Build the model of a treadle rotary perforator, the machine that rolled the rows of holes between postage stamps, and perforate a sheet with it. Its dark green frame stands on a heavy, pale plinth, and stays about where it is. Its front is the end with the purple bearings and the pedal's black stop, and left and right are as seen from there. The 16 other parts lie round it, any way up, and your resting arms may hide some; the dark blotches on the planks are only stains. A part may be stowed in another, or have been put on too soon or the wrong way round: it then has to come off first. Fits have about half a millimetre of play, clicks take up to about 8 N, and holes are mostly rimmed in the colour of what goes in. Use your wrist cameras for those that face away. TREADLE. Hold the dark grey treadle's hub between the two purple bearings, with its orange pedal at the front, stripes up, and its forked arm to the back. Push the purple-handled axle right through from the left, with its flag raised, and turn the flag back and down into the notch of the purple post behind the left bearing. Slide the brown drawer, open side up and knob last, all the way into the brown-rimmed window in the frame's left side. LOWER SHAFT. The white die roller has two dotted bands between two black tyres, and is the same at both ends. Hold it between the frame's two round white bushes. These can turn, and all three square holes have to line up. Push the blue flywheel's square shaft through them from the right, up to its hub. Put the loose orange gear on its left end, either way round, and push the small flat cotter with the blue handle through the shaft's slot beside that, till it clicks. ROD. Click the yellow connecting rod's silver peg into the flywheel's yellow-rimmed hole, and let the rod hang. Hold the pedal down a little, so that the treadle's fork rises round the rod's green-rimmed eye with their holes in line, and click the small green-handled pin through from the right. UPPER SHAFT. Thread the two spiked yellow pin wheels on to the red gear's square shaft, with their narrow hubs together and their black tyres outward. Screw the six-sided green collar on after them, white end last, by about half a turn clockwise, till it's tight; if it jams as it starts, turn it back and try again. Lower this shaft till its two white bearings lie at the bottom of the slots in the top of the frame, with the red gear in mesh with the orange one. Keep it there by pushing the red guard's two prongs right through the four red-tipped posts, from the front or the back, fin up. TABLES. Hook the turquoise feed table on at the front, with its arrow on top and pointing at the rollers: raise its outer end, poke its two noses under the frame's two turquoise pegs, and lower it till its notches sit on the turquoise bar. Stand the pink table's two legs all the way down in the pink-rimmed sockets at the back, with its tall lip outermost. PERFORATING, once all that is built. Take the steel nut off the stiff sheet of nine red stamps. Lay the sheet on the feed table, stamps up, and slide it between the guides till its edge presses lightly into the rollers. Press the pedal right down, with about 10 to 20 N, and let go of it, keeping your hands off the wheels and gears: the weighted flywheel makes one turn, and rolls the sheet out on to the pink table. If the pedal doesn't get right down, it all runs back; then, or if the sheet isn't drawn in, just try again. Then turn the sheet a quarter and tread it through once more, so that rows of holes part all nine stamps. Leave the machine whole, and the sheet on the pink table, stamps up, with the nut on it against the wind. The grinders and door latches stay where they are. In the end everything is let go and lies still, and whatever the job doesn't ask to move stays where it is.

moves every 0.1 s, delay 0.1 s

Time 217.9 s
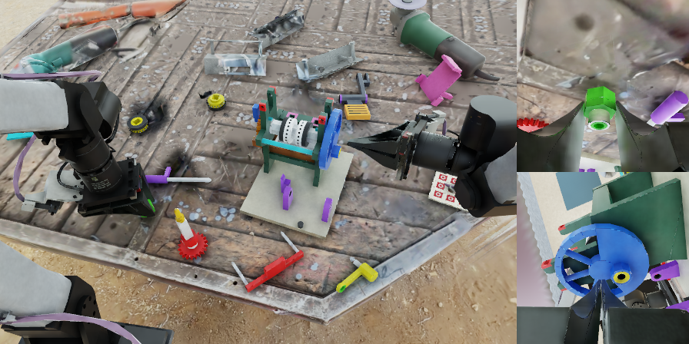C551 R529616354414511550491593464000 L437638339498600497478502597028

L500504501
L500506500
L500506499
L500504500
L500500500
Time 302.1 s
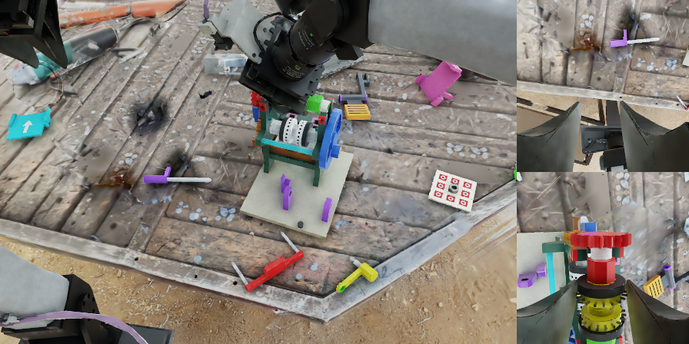C551 R503600364459577549539466586047 L428565352505587550599501489037

hold
R500499499
hold
R500500499
R500500500
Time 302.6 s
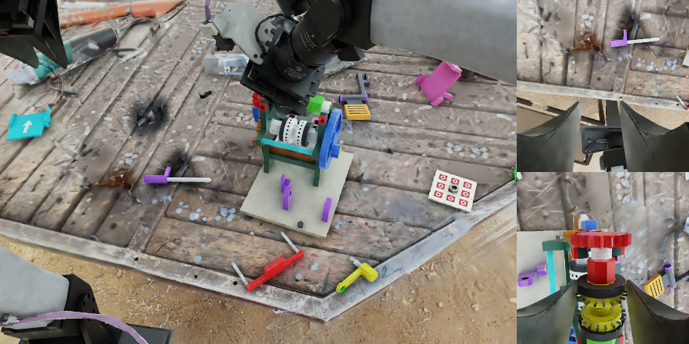C551 R504601363459577548538467586047 L428565352505587550599501489037

R501500500
R501501500
R501502500
R501503500
R501504499
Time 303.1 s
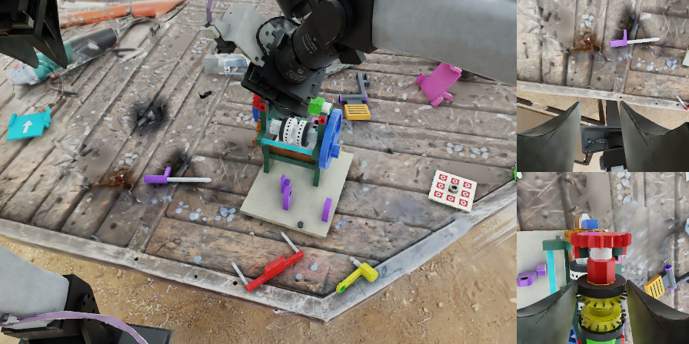C551 R504601363458577549538466586047 L428565352505587550599501489037

R502505499499500499490
R501507499498500498490
R501508500498500496490
R500511500497500496490
R500513501497501495490
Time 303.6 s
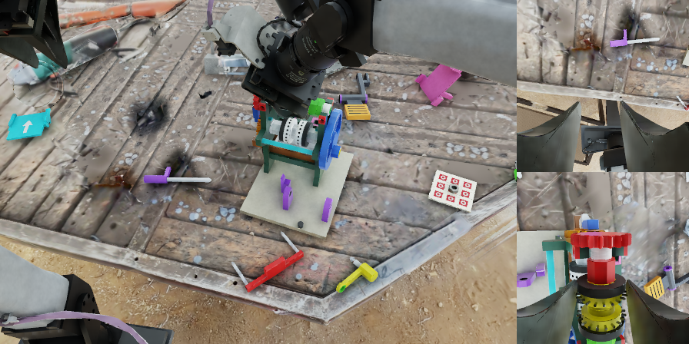C551 R504602363458577549537466586047 L428565352505587550599501489037

R499516501497501496490
R499518503498501496490
R501520502497501495490
R501523501496501495490
R501525500496501495490
R500526500496501495490
R501529500495501495490
R501531499494501494490
R501531498494501494490
R502533498494501494490
R502535497493501493490
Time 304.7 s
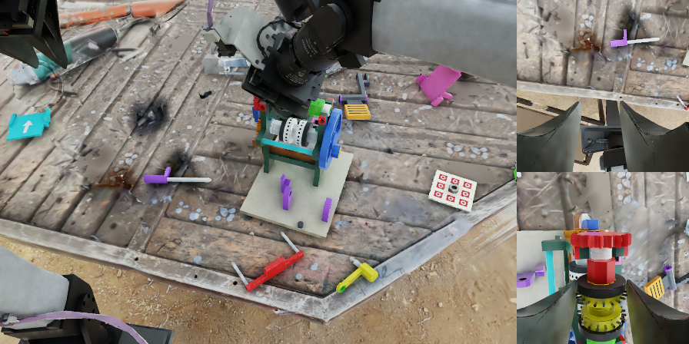C551 R504602363458577549537466586047 L428565352505587550599501489037

R502535497493501493490
R503536496492501493490
R503536495492501493490
R503535495492501493490
R503535495492501493490
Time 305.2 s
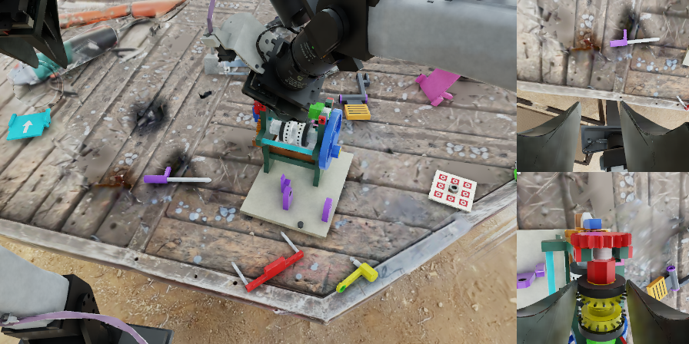C551 R504604363459578548537466587047 L428565352505587550599501489037

R503534495492501494490
R503532495493501494490
R503531495493501494490
R503531495493501494490
R503531495493501494490
